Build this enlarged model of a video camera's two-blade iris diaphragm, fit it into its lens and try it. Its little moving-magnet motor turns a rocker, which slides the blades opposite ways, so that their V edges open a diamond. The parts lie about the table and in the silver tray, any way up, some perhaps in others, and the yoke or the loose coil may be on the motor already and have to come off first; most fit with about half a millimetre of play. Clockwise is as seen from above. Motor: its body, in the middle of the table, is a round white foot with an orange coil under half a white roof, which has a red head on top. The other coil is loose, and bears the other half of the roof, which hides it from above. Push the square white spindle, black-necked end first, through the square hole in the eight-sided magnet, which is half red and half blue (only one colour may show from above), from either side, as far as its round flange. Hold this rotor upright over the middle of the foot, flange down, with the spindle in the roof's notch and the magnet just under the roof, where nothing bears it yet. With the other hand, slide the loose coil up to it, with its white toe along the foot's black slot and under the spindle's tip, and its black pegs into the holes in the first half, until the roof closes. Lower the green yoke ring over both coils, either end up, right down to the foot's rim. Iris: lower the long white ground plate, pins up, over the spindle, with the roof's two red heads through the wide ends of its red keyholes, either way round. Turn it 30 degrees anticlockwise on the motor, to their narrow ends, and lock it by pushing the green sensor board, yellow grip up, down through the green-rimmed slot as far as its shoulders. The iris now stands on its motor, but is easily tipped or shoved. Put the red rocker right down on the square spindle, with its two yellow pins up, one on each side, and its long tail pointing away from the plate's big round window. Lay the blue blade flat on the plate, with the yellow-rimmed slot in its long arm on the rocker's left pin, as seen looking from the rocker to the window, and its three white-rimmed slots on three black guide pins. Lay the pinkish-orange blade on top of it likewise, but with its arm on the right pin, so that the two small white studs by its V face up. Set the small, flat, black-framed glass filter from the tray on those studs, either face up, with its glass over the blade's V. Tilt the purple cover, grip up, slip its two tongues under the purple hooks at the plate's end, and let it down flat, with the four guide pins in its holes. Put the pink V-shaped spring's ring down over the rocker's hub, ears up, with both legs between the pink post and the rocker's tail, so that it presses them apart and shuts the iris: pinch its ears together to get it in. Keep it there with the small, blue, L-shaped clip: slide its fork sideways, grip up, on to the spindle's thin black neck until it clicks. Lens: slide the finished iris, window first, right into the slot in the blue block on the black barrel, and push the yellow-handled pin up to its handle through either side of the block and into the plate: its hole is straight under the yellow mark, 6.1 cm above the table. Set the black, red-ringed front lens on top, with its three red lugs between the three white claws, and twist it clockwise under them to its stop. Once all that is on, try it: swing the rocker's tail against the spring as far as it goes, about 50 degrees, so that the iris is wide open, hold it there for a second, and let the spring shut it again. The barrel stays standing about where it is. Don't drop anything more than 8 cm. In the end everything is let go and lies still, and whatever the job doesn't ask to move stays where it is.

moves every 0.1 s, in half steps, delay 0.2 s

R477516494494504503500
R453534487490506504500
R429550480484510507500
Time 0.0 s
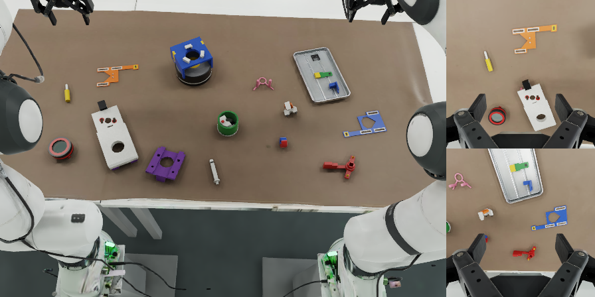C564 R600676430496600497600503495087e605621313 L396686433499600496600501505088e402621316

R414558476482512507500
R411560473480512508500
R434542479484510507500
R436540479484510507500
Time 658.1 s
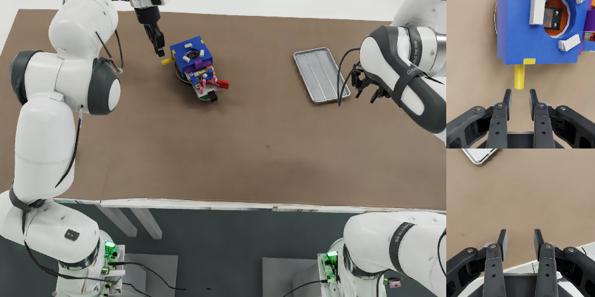C564 R603701386500600500592500461038e606621267 L448736453516593468548464420027e420651358

L434492419496470513500
L434496416497470514500
L455496435499476510500
L456496436499476510500
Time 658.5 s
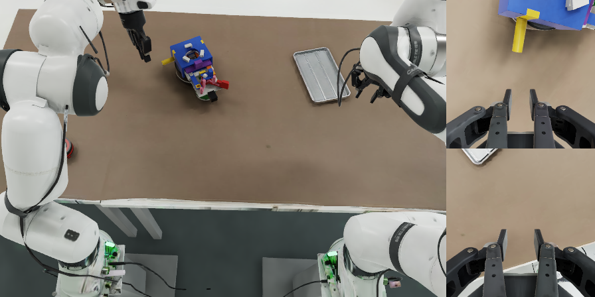C564 R603701386500600500592500461038e606621267 L437734444514593467559465427027e417642350

L451498436499474513500
L442500431499470513500
L456498448499476510500
L455496443500476508500
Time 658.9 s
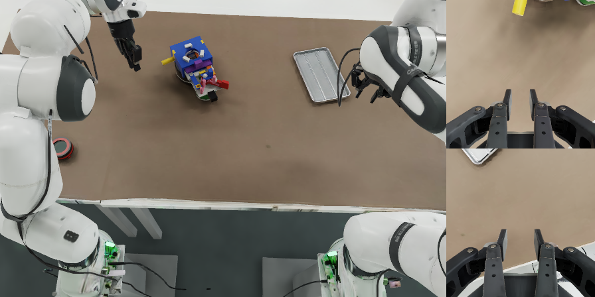C564 R603701386500600500592500461038e606621267 L429734434513594468568468434027e414634342

L449494440500474511500
L441496435500470514500
L456494450501476510500
L456494448501474510500
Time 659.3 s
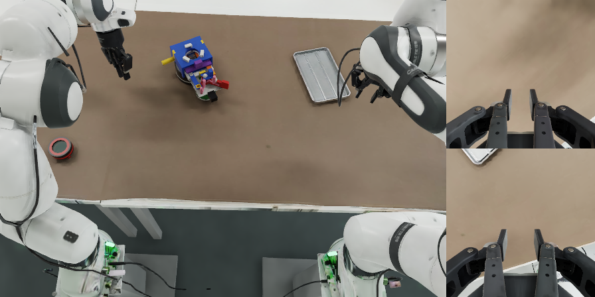C564 R603701386500600500592500461038e606621267 L421735425511594468575471441027e411629335

L452494443501472510500
L442496436501470513500
L456494453501476510500
L456492450503474508500
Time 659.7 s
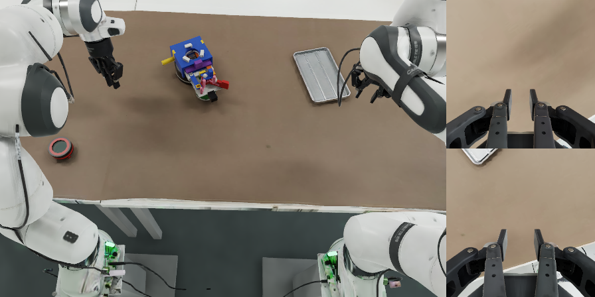C564 R603701386500600500592500461038e606621267 L414735417509595469582475449027e408625327

L451492448501472510500
L442496439503470511500
L455494455503474508500
L452494452503474508500
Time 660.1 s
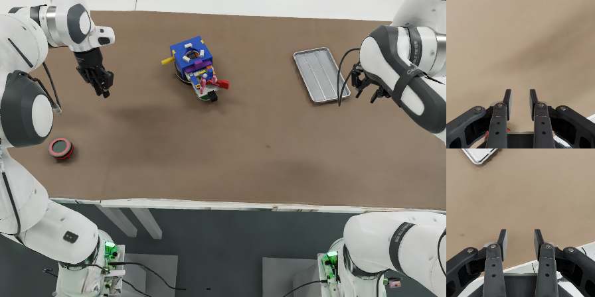C564 R603701386500600500592500461038e606621267 L406736408507595469588479457027e404622320

L446492449503472508500
L437494442503468511500
L451492456503472508500
L448492453504472507500
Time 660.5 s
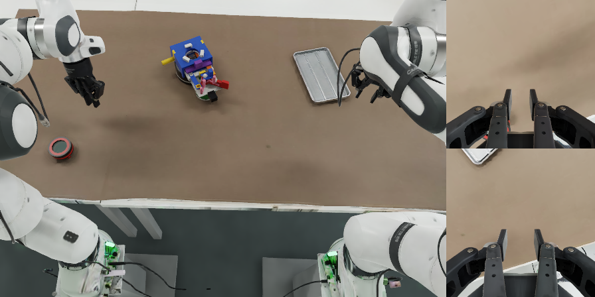C564 R603701386500600500592500461038e606621267 L399737400505595470592484465027e400620312

L444494449504470510500
L435498440504466510500
L451494456504472507500
L448496453504472507500
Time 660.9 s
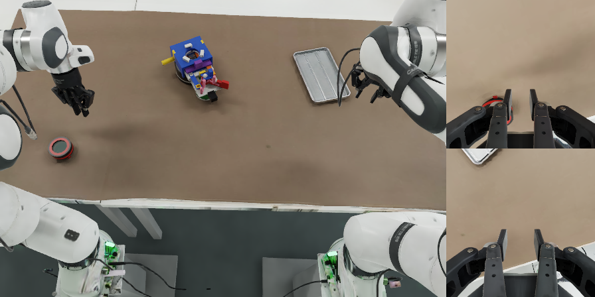C564 R603701386500600500592500461038e606621267 L392738391504595470596488474027e397619304

L445498450504470510500
L439502448506468511500
L453498462506474509500
L460500466506474506500
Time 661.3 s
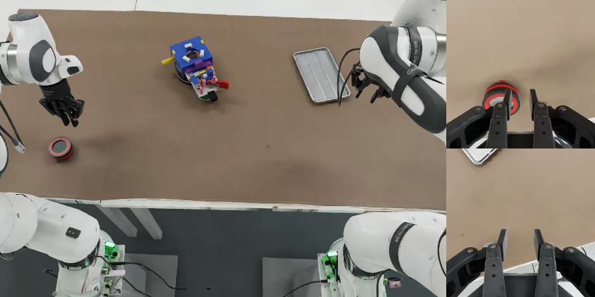C564 R603701386500600500592500461038e606621267 L384740383503596471598492484027e394619297

L463500472506476506500
L463502474504476507500
L465502476503478506500
L472498486503480506500
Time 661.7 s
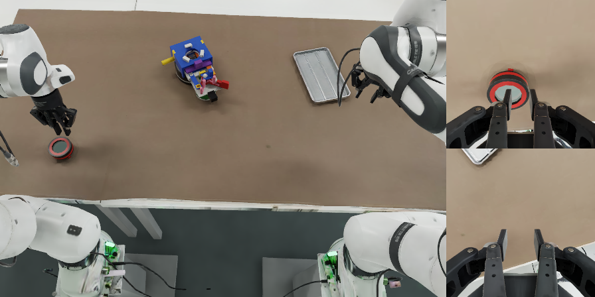C564 R603701386500600500592500461038e606621267 L380742376502596472600495491027e393619291

L476498490504482504500
L479498496504484504500
L479500496504484504500
L479502496503482506500
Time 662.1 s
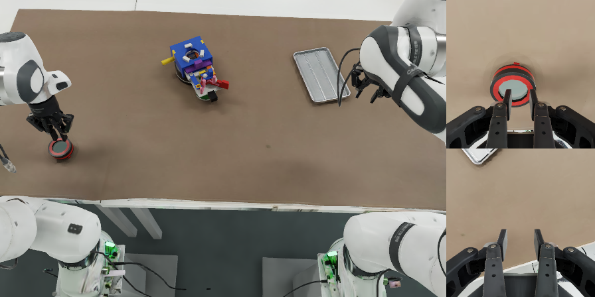C564 R603701386500600500592500461038e606621267 L377745373502596473600497496027e392619289

L479502496503482506500
L480500497501482504500
L480496500503484503500
L480492506503486503500
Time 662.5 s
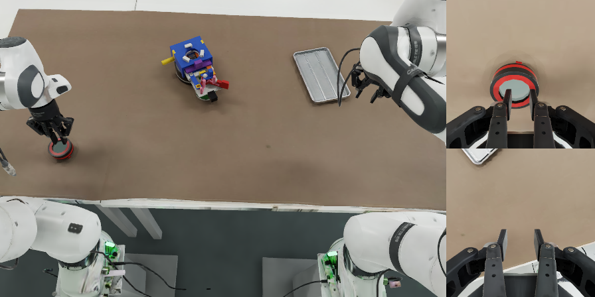C564 R603701386500600500592500461038e606621267 L377747371501596473600498498027e392619288

L482488507503488503500
L482486507503488503500
L482486507503488503500
L482486507503488503500
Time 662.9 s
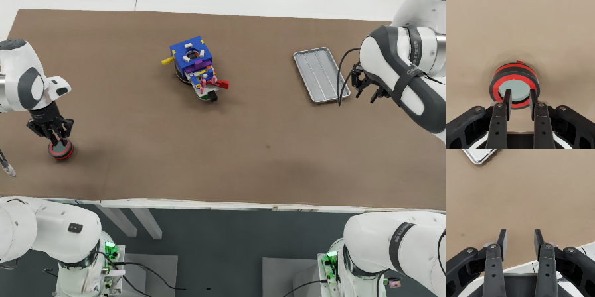C564 R603701386500600500592500461038e606621267 L377748370501596473600498499027e392619288

L484488507503490503500
L487488507501494501500
L493492507
L496494504
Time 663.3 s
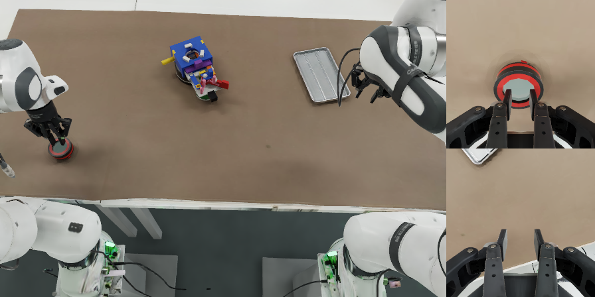C564 R603701386500600500592500461038e606621267 L375747371501597474600499503027e392619287

hold
hold
hold
hold
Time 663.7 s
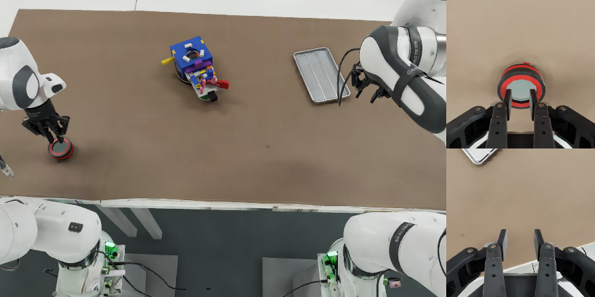C564 R603701386500600500592500461038e606621267 L374746372501597475600500505027e392619287

hold
L501502499e500500506
L503504500e500500506
L503506500e500500506
L503506500e500500506
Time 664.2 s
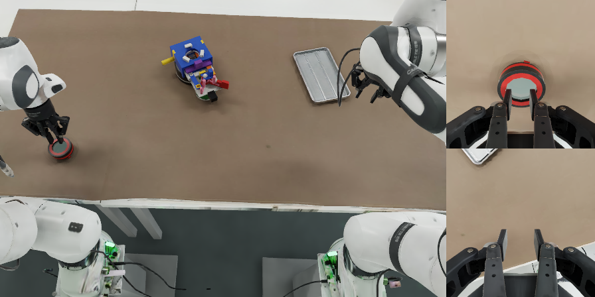C564 R603701386500600500592500461038e606621267 L374746371502597475600500505027e392619287

L503506500
L503506500
L503506500
L503506500
L503506500
L503504500
L501504501
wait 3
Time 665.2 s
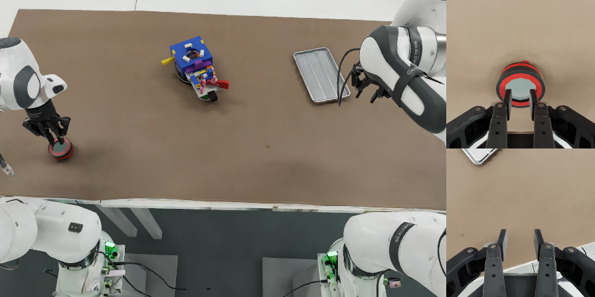C564 R603701386500600500592500461038e606621267 L375746371501596474600500504027e392619288

hold
L500500503501498499540
L500500503503498500540
L500500503503498500540
L501500501500500500540
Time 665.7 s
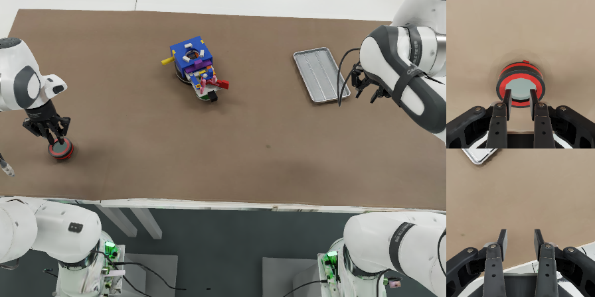C564 R603701386500600500592500460038e606621267 L374747371501596474600500504033e392619288

L503500500500500500537
L503500500500500500525
L501500499500500500513
L500500500
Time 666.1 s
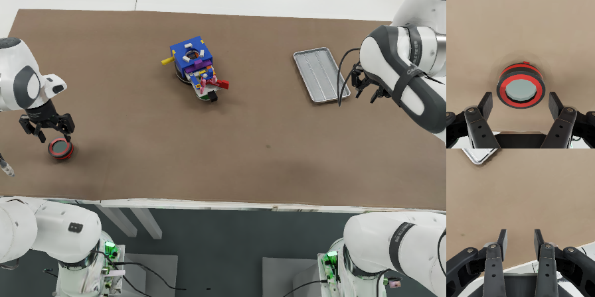C564 R603701386500600500592500460038e606621267 L374747371501597474600500505080e392619288

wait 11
L501512496
L503526494500502500500
L503538492
L501542490
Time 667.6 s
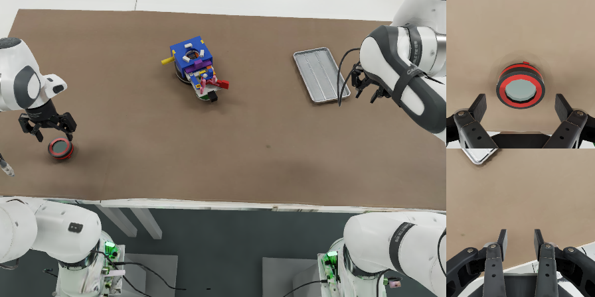C564 R603701386500600500592500460038e606621267 L375747371501597474600500505088e392619288

L499534490
L497528492
L499524493
L499522493
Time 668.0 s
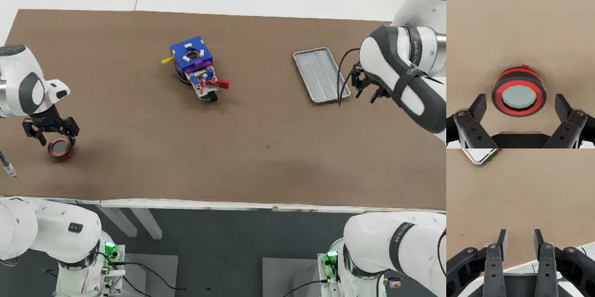C564 R603701386500600500592500460038e606621267 L375752370501597474600500504088e392619290

L499522493
L499524493
L499524493
L500518494
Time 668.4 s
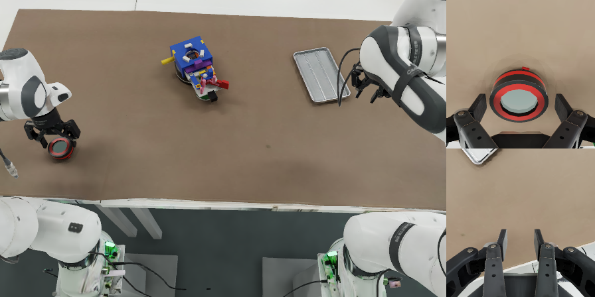C564 R603701386500600500592500460038e606621267 L375754369501597474600500505088e393619292

L499512496
L499508499
L499504499
L499504499
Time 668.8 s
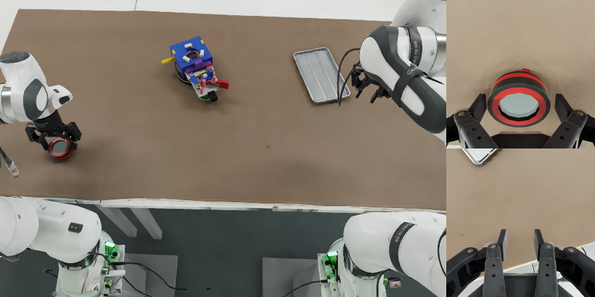C564 R603701386500600500592500460038e606621267 L375756369501597474600500505088e393619293

L499504499
L499504499
L499504499
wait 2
L500500500501502499460
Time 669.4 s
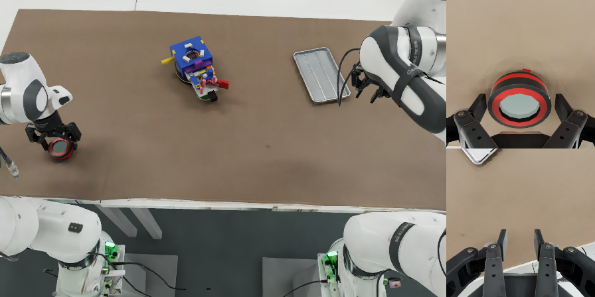C564 R603701386500600500592500460038e606621267 L375757369501597474600500505088e393619294

L500500500501502499460
L500500500500502500460
L501498499500500500460
L501498499500500500460
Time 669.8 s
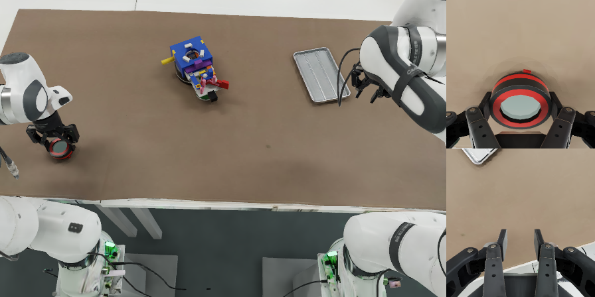C564 R603701386500600500592500460038e606621267 L375757369501597474600500503073e393619294

L501498499500500500460
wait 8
L501480499
L503462500501498501490
L523444517504486501490
L544428535506474503490
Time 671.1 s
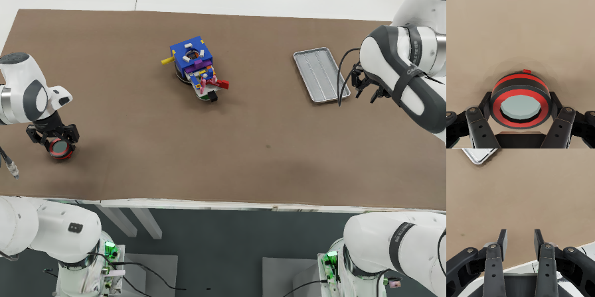C564 R603701386500600500592500460038e606621267 L375757369501597474600500503073e393619293

L561428552506466503490
L576434562504462501490
L583446567504460499490
L565462551501468499490
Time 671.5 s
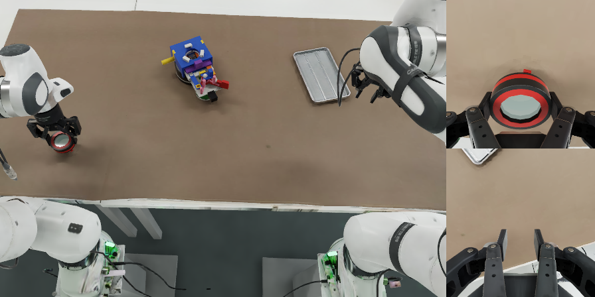C564 R603701386500600500592500460038e606621267 L379750373501597477599502512073e392619289

L565468551500468497490
L568470554500466497490
L576468565500462497490
L563476555497470497490
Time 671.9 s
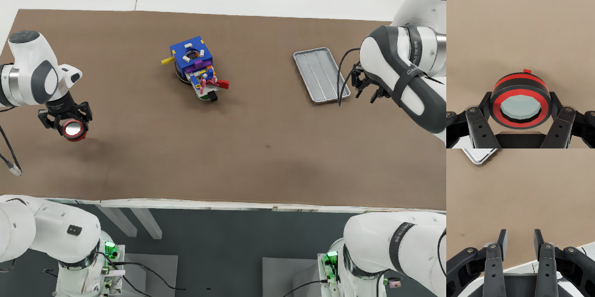C564 R603701386500600500592500460038e606621267 L389744380503598481596502527073e393619289

L566478558496468499490
L571480562496466499490
L578478570497462497490
L565482560497470497490
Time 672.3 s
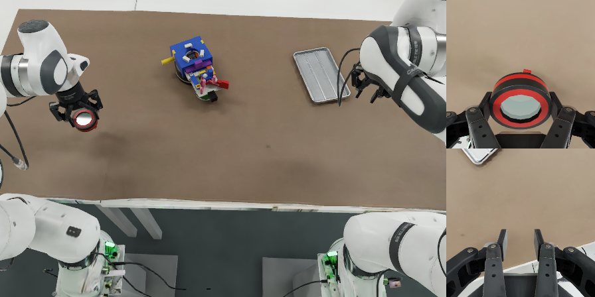C564 R603701386500600500592500460038e606621267 L397740387506599484592501540073e395619291

L566482561496468496490
L572480564496466496490
L580478570496462496490
L569482558496470496490
